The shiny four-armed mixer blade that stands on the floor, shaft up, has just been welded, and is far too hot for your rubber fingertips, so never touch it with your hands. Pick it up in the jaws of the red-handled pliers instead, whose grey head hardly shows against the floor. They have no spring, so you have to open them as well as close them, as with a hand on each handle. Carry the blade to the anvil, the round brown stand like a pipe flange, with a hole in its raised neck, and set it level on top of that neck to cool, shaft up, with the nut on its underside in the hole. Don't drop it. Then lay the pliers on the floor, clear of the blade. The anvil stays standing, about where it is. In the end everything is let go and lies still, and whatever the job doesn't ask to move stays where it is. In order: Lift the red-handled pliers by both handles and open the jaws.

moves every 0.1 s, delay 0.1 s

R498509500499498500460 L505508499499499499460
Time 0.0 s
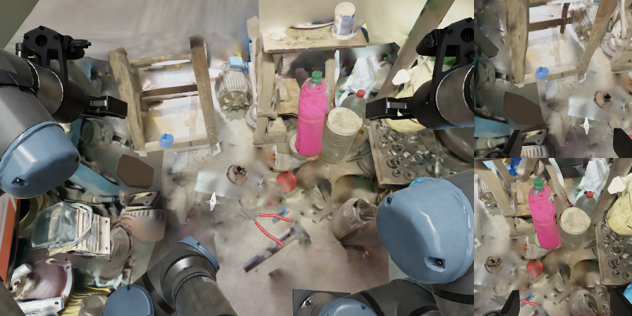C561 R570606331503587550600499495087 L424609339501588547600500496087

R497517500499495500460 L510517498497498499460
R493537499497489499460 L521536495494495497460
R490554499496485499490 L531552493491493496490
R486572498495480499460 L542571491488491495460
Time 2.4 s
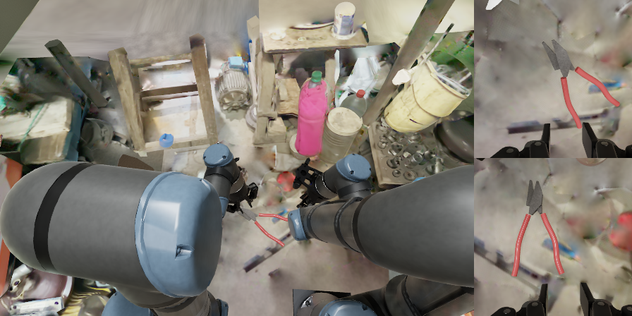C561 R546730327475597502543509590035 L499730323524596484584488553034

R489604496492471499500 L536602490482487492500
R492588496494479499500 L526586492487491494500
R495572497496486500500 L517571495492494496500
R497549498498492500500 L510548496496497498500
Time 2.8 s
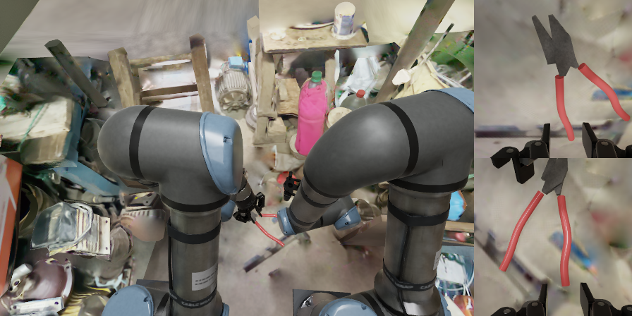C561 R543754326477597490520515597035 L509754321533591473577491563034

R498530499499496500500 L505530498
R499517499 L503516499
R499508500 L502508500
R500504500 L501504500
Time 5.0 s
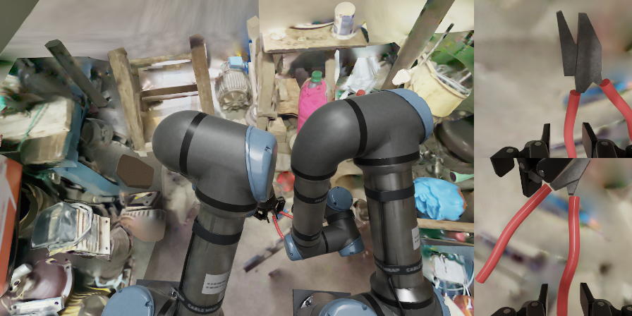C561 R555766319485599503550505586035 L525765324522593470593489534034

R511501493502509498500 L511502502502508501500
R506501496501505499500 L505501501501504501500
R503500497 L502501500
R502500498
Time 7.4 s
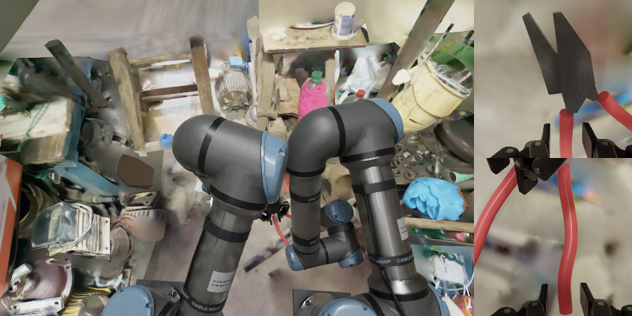C561 R558775316487599507559502581035 L528774324518594470596489526034

hold
R500500501500500500465 L500500501500501499464
R500500500500500500465 L500500501500501500465
R500500500500500500465 L500499501500501500465
hold
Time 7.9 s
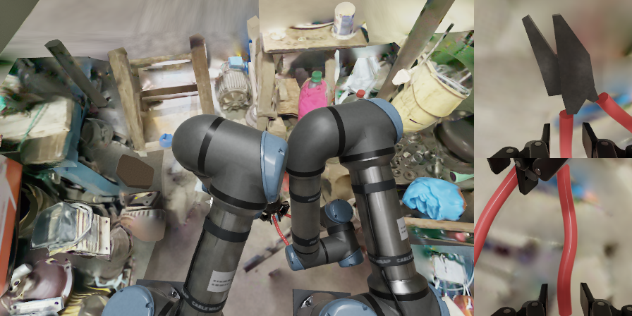C561 R558775317487599507559502581029 L528774324518594471596489525030

R500500500500500500477 L500499499500500500473
R500499500500500500485 L500499499500500500486
R500494501499499501485 L500493500500499501486
R499489501498499502485 L499487500499499502486
R493481508498494503490 L491478501498496503490
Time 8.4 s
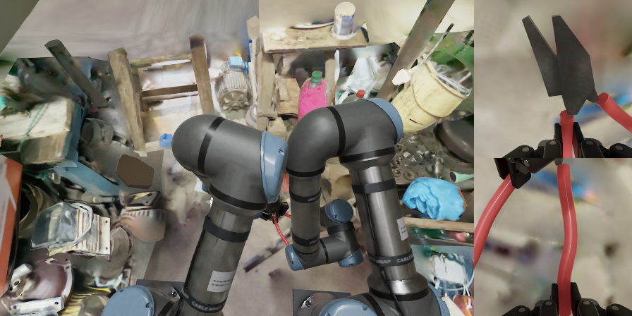C561 R558775317487599507558502581015 L528774324518594470596489525014

R486475513498490504490 L482472502498494503490
R475473523498484503490 L469470503498490503490
R465473531499478502490 L457471505499487502490
R458476538499474501490 L451475507499484501490
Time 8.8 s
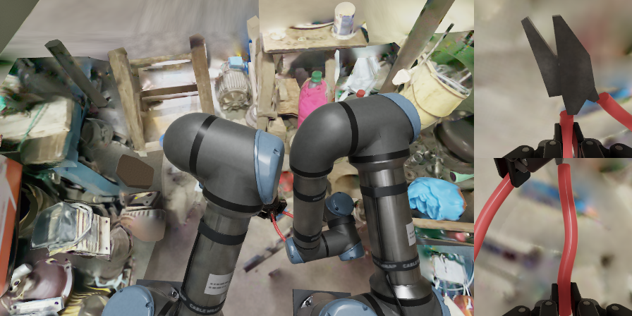C561 R555770319484599503552505585015 L524768325517594470595492529014

R454479543499472501490 L449479508499482501490
R455485546500471501490 L452486509500480501490
R456490547500470501490 L456491510500479501490
R458496549500470501490 L461497511500479500490
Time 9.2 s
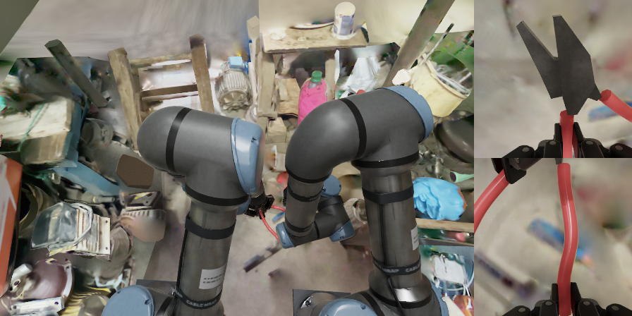C561 R545765329483599499532507595015 L512763326520594472590493543013

R460500550500470500490 L464501512500478500490
R460503551500469500490 L467504513500478500490
R460506551500469500490 L470507514500477500490
R458508551500469500490 L470509514499477500490
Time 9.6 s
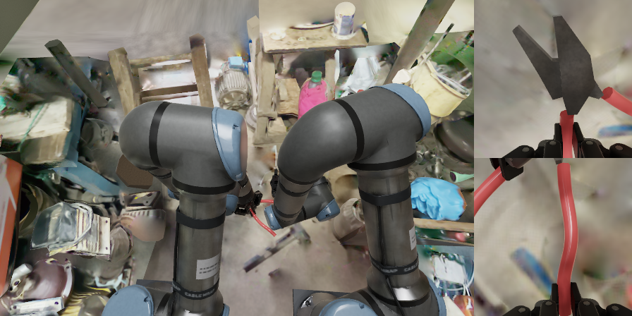C561 R535765340483598494507507599015 L504763329525594476581494558013

R456510550500470500490 L470511514499477500490
R453511545499473500490 L468511513499480500490
R452510540499476500490 L466511512499482500490
R457509530500483500490 L468510509500487500490
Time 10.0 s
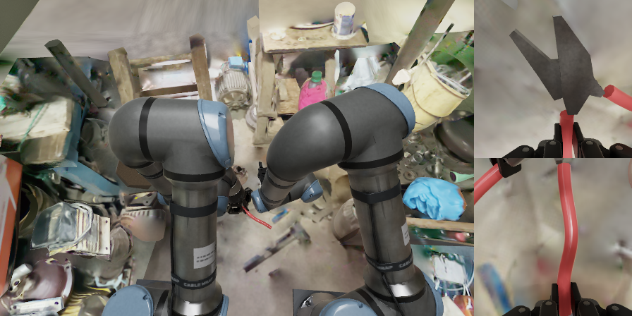C561 R525767352485598490483507598015 L496765333529594480569494572013

R463508521500488500490 L470510507500491500490
R474506513500493500490 L478507504500495500490
R484504507500496500490 L486505502
R491503504 L492503500
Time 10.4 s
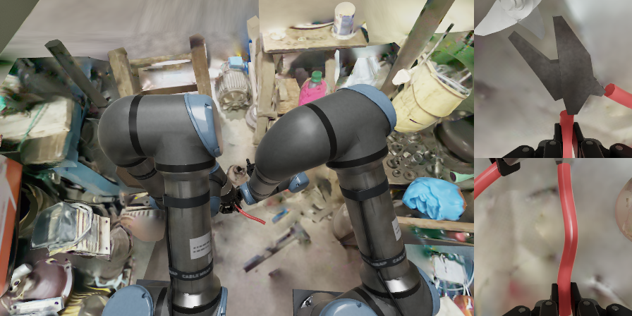C561 R516769358487598488471508596015 L489767335530594483563494578013

R495502502 L496502499
R498501501 L498502499
L499501499
hold
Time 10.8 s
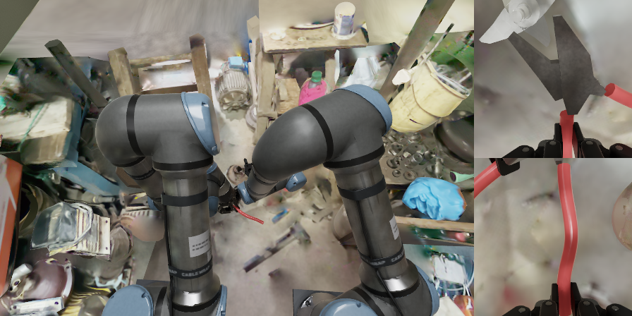C561 R514770359487598488470508595015 L488767335530594483562494578013

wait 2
R495500499 L494500499
R489500499 L489500499
R484500497500503500490 L483500501500497500490
R480500496500505500490 L479500503500496500490
R485500491500508500490 L484500505500492500490
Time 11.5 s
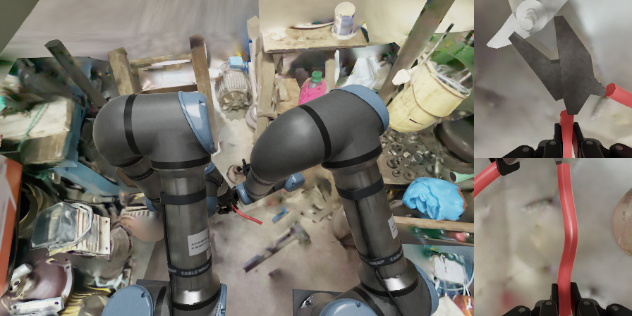C561 R512770358487598488470508595015 L486767335531594483562494579013

R491500488500511500490 L490500505500490500490
R497500486500511500490 L496500505500490500490
R500500487500510500490 L499500504500490500490
R502499489500508500490 L501500504500492500490
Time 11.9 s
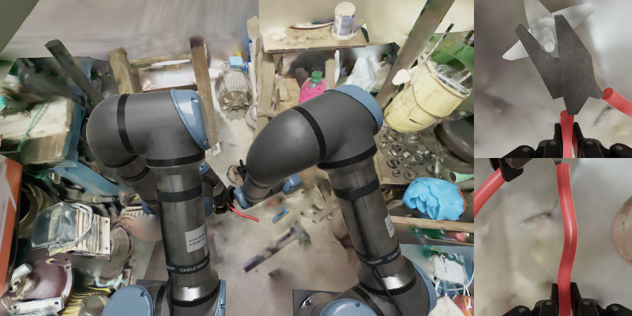C561 R509770356486598489477508597015 L483768336532594485556494583013

R502499491500507500490 L501500503500493500490
R502499492500506500490 L502499503500494500490
R502499492500505500490 L501499502500495500490
R501499492501505500490 L501499501500495500490
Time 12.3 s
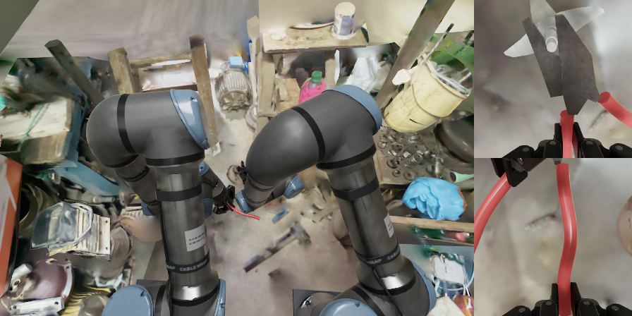C561 R510770353485598490483508598015 L483768337533594487551494586013

R501498491501505500490 L501500501500495500490
R501497493500504500490 L501498501500496500490
R501496495 L501497501
R500492496 L501492502
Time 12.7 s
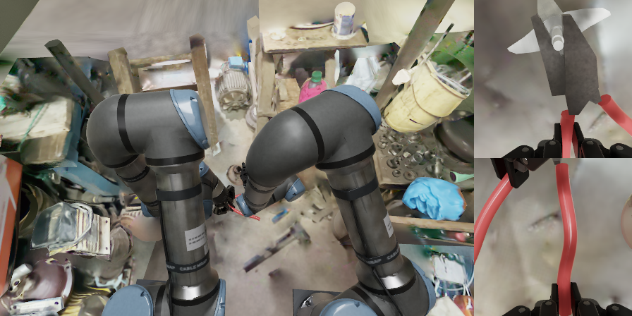C561 R510770352485598491487507599015 L483768336533594488548495588014

R500487498 L501488502
R499484498 L500484503
R499483499 L500482503
R499486499 L500485503
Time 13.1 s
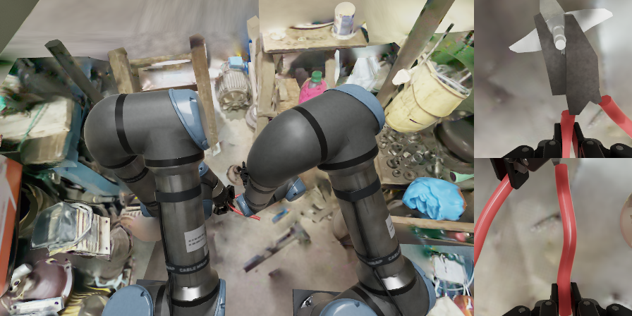C561 R510768351485598491488508599015 L483766336533594488547495588014

R499490499 L500489503
R499494499 L501493503
R500496498 L501496503
R500498498 L501497503
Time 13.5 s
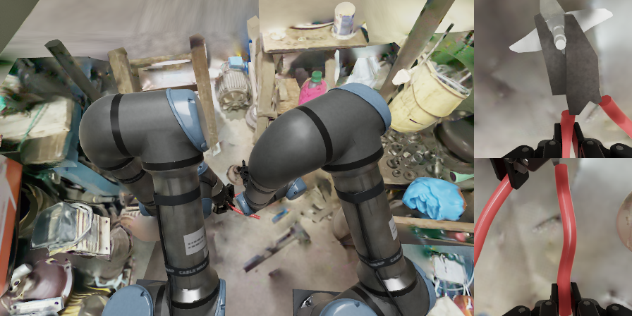C561 R510765351485598491488508599015 L483763336533594488547495588014

R500498498 L501498503
R500499499 L501498503
R500499499 L501498503
R503493501 L503492506501501500490
R506487502500502500490 L506486508501502500490
R512475506500504500490 L511475515501505500490
R518465510500506500490 L516465520501507500490
R529458517500510500490 L526457531501511500490
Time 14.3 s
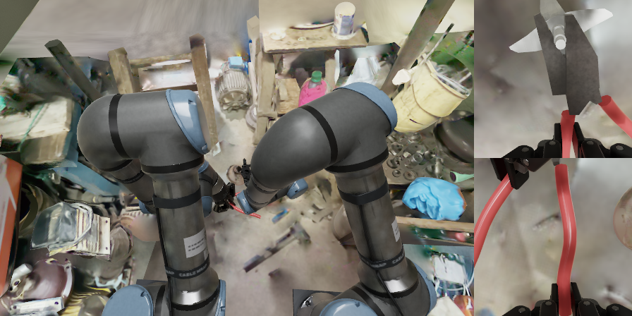C561 R511762352485598491489508599015 L484760337533594487548495588014

R539454523500514500490 L534453540501514500490
R549461529500517501490 L544459551501517500490
R555469534500520501490 L550467559501520500490
R554481534500520501490 L550479559501520500490
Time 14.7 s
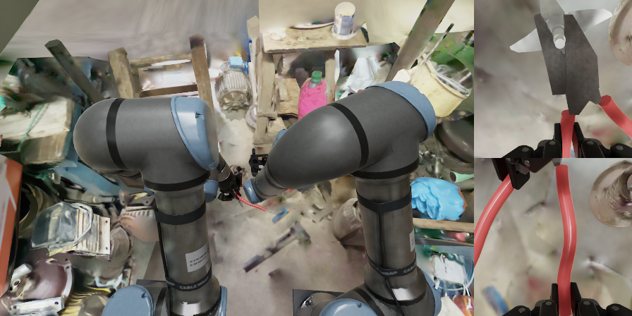C561 R520753357484598493499507600015 L491751345531594484557495582014

R551491533500519500490 L548488557501519499490
R542498527500516500490 L541496548501516499490
R534503522500513500490 L533501539501513499490
R523505514500509500490 L523502527501509500490
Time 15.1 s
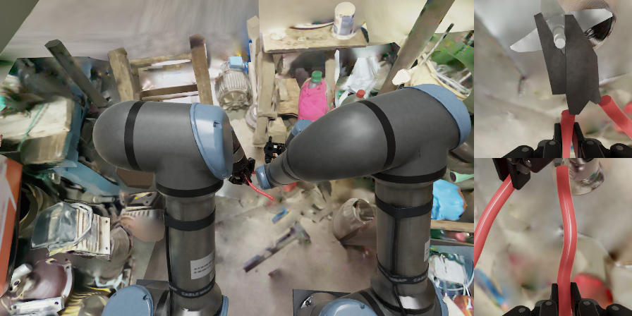C561 R532749366483598496515507599015 L502748358528594479569495572014

R514504508500506500490 L515501517501505500490
R508503503499503500490 L509500510501503500490
R504502501 L506499506
R502501500 L504498504
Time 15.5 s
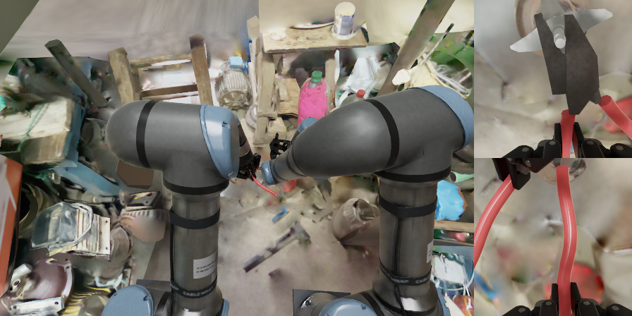C561 R536750368483598497521507598015 L506749363527594478573495568014

L503498503
L503498503
L502498503
L502498503
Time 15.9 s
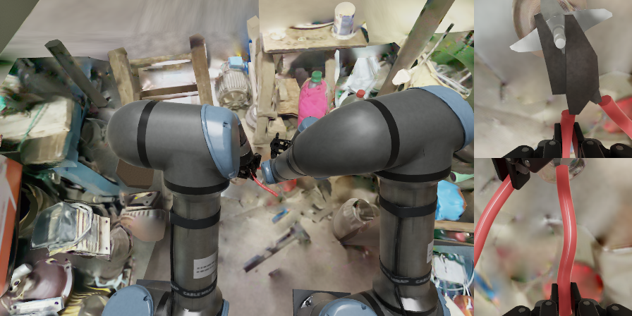C561 R536750369483598496521507598015 L506749363527594478573495568014

L502498502
R500504497 L503502501
R500508495 L503506499
R501511495 L503508499
R500512495 L503510499
R500512496 L503509500
R500511497 L503508501
